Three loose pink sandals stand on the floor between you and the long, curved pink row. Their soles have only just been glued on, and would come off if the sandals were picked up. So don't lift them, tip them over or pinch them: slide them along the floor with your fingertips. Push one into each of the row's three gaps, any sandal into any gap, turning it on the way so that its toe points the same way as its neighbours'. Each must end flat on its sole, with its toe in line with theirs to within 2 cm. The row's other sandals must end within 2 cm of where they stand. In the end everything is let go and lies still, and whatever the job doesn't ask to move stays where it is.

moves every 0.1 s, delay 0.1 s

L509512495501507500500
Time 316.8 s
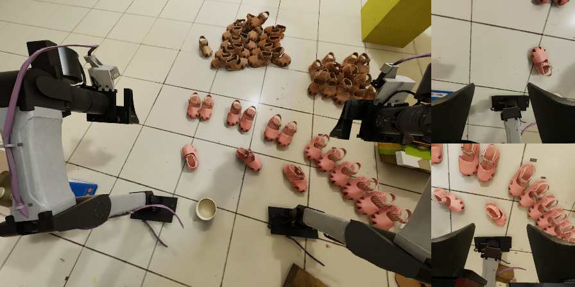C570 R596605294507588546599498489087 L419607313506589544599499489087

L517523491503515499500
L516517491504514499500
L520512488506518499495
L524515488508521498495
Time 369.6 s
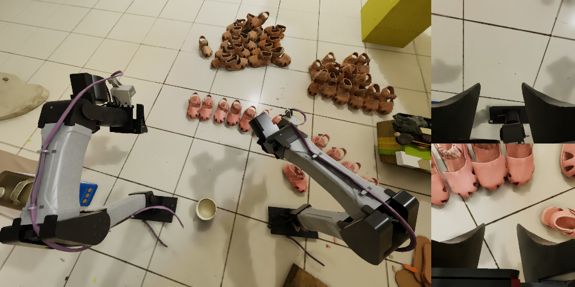C570 R558654301544579543575494434053 L420627314506589544599499489068

R516500468503511502505
R519502462502512502505
R523503455501514502500
R516501467503511502500
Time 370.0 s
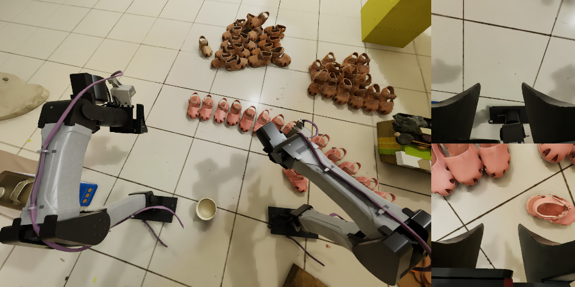C570 R563654290547580537567495426058 L420627314506589544599499489068

R516503468503512502506
R519505463501512501506
R522505458501513501500
R516504468502511502500
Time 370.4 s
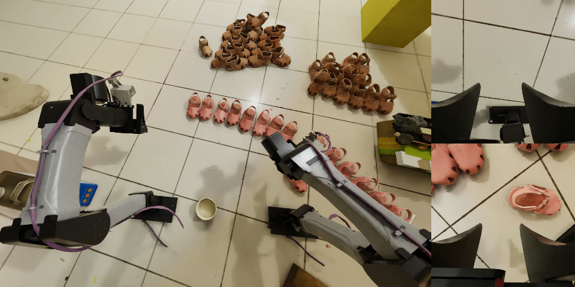C570 R569654280550580532558496419063 L420627314506589544599499489068

R514504472502510502505
R514506473501509502505
R513506473501508501500
R511506476501507501500
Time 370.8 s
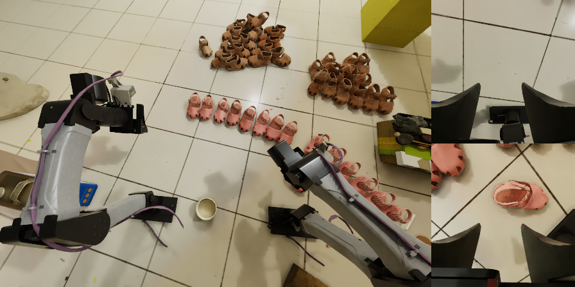C570 R573653274552581529552498415068 L420627314506589544599499489068

R510506479500507501500
R509506481500506501500
R507506483499505501500
R507506483499505501500
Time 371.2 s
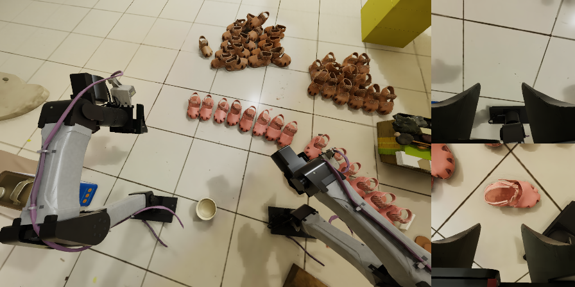C570 R574653270552581527548499412068 L420627314506589544599499489068

R508507483499505501500
R509507482499505501500
R507506485499504500500
R505506488
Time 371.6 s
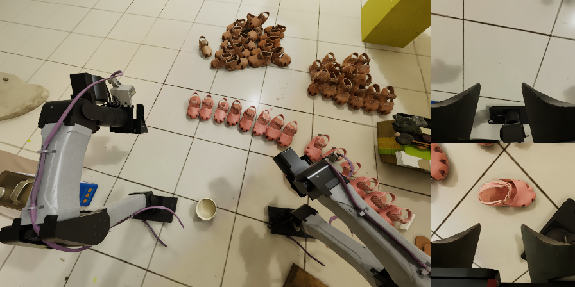C570 R576653268552581526545499411068 L420627314506589544599499489068

R504506490
R504506490
R504506490
R503504493
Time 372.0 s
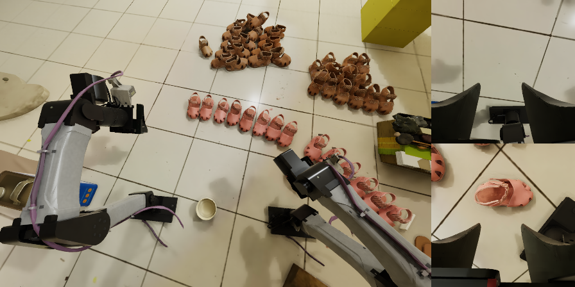C570 R577654266553581524544498410068 L420627314506589544599499489068

R501502496
R501502497
R500501498
hold
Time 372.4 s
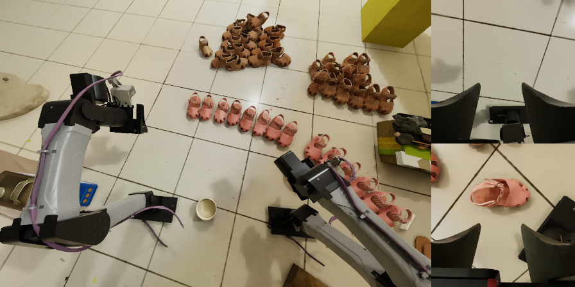C570 R577655265553581523542498409068 L420627314506589544599499489068

hold
hold
R500515500
R500530499
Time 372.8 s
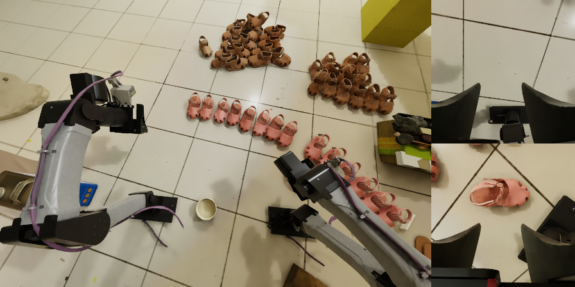C570 R577656265553581523542498409068 L420627314506589544599499489068

R500532499
R500533499
R499537500
R500530498
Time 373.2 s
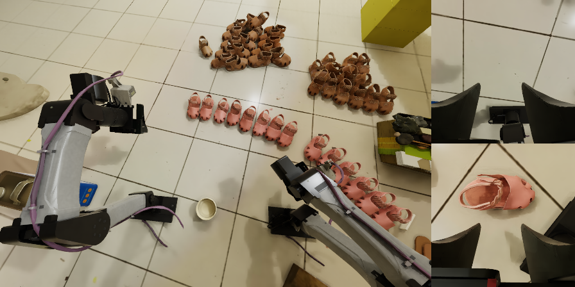C570 R577668265553581524543499410068 L420627314506589544599499489068

R503524498
R503520503
R510514505
R517506506
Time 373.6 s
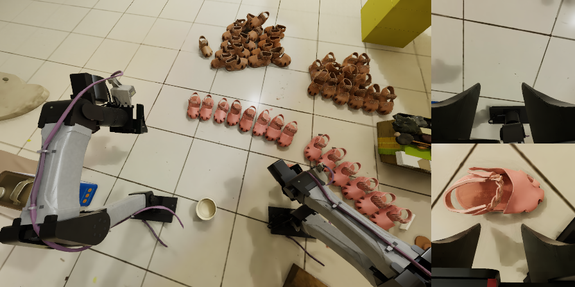C570 R578676265553582524542500409068 L420627314506589544599499489068

R517500507498501498500
R513498508498503499500
R509498509498508499500
R506498512499512499500
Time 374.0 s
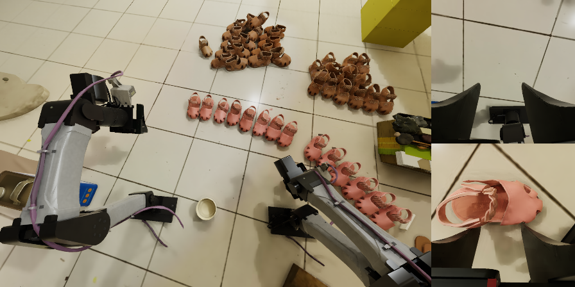C570 R583677265555582518536497407068 L420627314506589544599499489068

R504496517501516500500
R504494520504519500500
R504494520505521500500
R505495520505522500500
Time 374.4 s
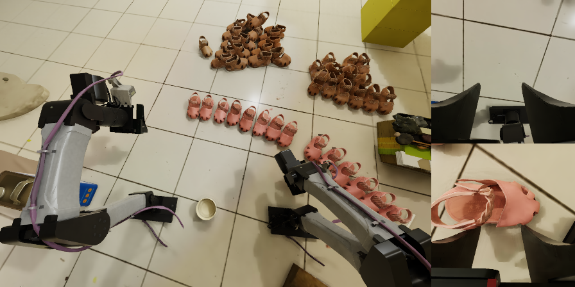C570 R584677268558581507521494402068 L420627314506589544599499489068

R507495520505524500500
R508496520505525500500
R507496519505523500500
R506497518505521500500
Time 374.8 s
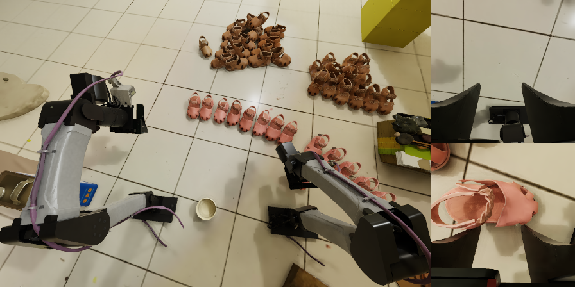C570 R586677272559581494497494400068 L420627314506589544599499489068

R497493516504514500500
R490490514504509500500
R487473513504505501500
R487458513505503501500
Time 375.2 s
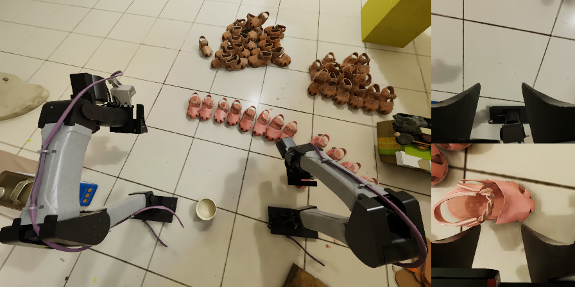C570 R586674272558580487486494401068 L420627314506589544599499489068

R489446516506502501500
R489440518508502502500
R492459517508501502500
R494480515508501502500
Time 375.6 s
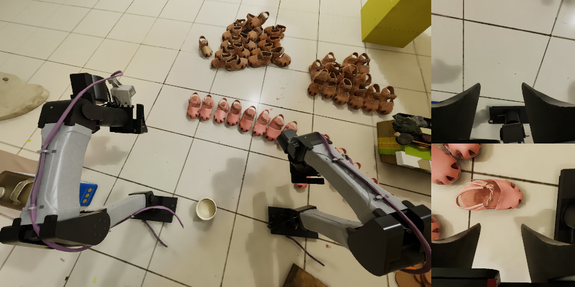C570 R583658274559580485485493401068 L420627314506589544599499489068

R497493509504501501500
R497494507503501501500
R497494507503500501500
R497495508503500501500
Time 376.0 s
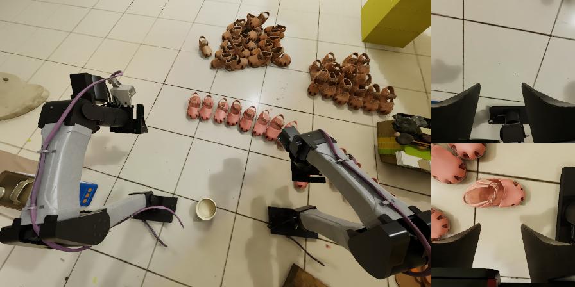C570 R582656275558580487484496401068 L420627314506589544599499489068

R498496506
R499498504
R499499502
hold
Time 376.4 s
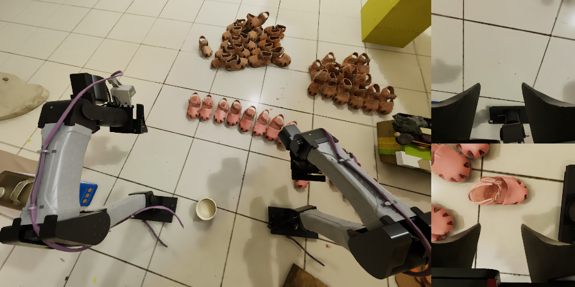C570 R582655277558581489484498401068 L420627314506589544599499489068

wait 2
R512501500501497507500
R523501499502495514500
R532501494501491520500
R533505485496486521500
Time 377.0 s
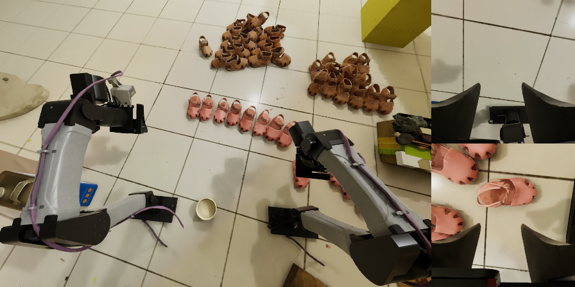C570 R587654280550586494481504402068 L420627314506589544599499489068

R529509484493482523500
R525511485493480524500
R512510488495481518500
R509509493497482517500
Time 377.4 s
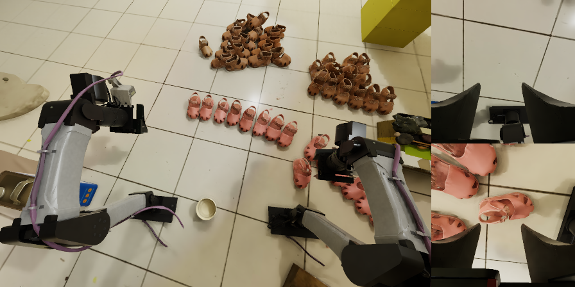C570 R600654276529596496487500401068 L420627314506589544599499489068

R511507497498484517500
R515506498499487517500
R510502502501489512500
R508501503502490510500
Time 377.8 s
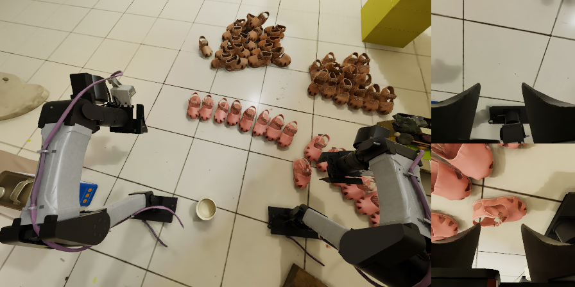C570 R604656274514599496496496400068 L420627314506589544599499489068

R508501503502492508500
R510501502502493508500
R509501501501494508500
R508501501501494508500
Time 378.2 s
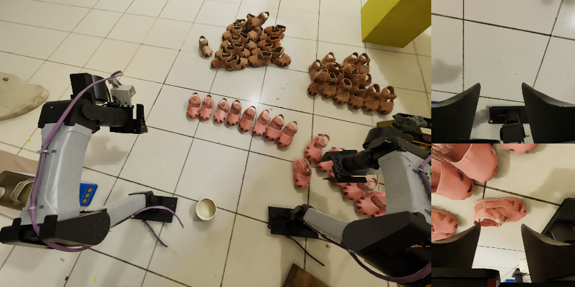C570 R607656275507600498501498400068 L420627314506589544599499489068

R508501500501495507500
R508501499501495507500
R505501500501496505500
R503501500501496504500
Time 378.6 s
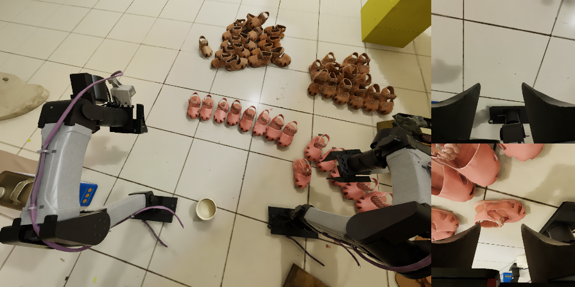C570 R610656276501600498504498400068 L420627314506589544599499489068

R501501500501497503500
R501501500501498502500
hold
hold
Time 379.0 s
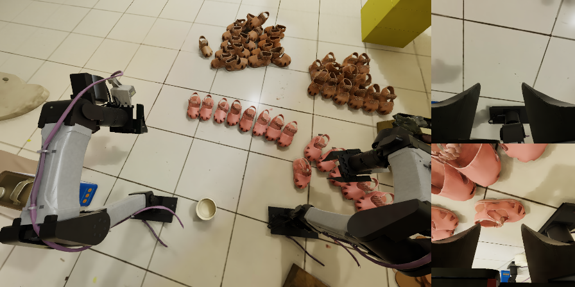C570 R610656276500600498505498400068 L420627314506589544599499489068

hold
hold
hold
hold
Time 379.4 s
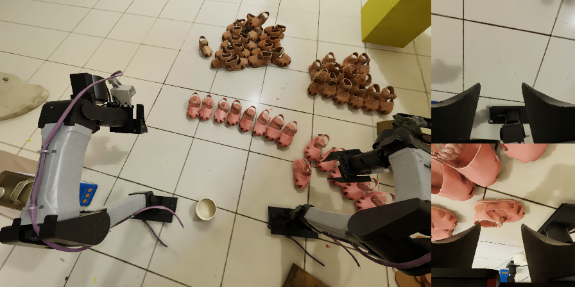C570 R610656275499600498506498400068 L420627314506589544599499489068

hold
R501515499
R501530498500502500500
R498536494
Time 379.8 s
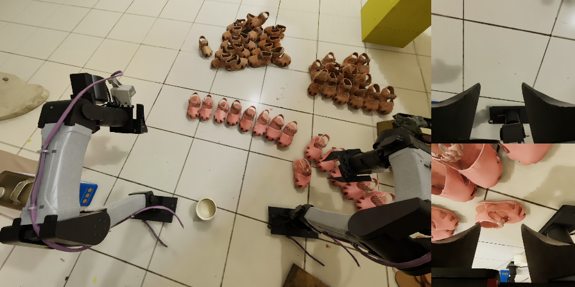C570 R612658277502600502506501400068 L420627314506589544599499489068

R492542489496502503500
R493544491497503503500
R493537491497502503500
R490531490497502503500
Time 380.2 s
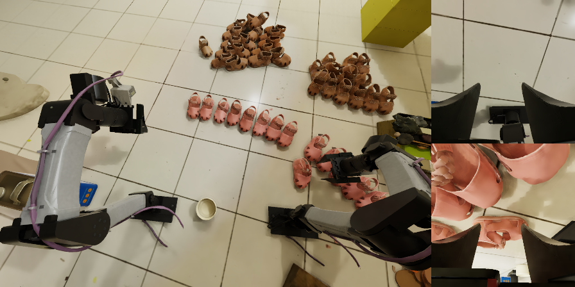C570 R612671276500600500505500400068 L420627314506589544599499489068

R490528492498502502500
R483521492498502502500
R475513492497502502500
R473507492498509501500
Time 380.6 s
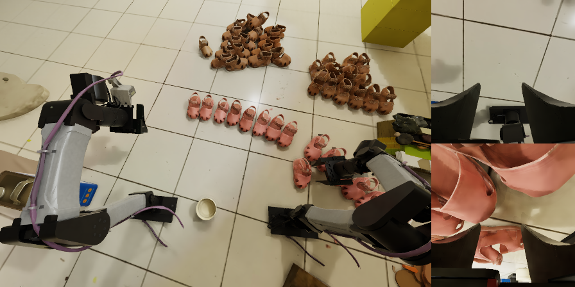C570 R609677274498600498504498400068 L420627314506589544599499489068

R473503493500515500500
R476501492501522499500
R476502492501526499500
R474502495500526500500
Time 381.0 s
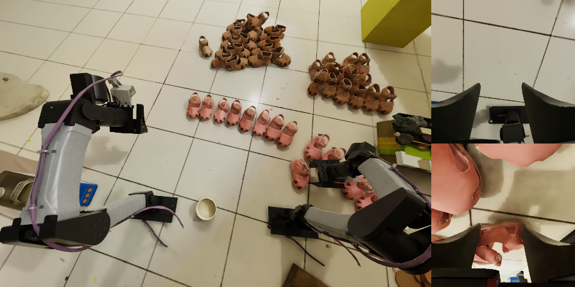C570 R602677272498600499489498401068 L420627314506589544599499489068

R472503498500524500500
R468504504500518500500
R465504507499512501500
R468504503499516501500
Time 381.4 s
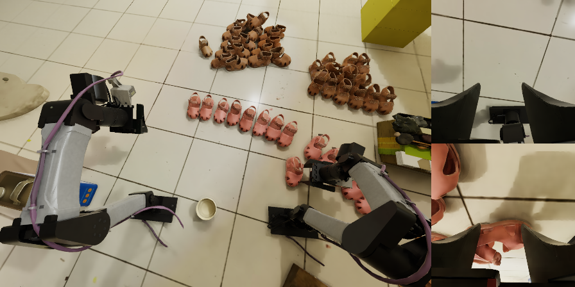C570 R595677274499600500475499403068 L420627314506589544599499489068

R472504497499523501500
R477504493499525501500
R480504493499524501500
R491500490498518501500
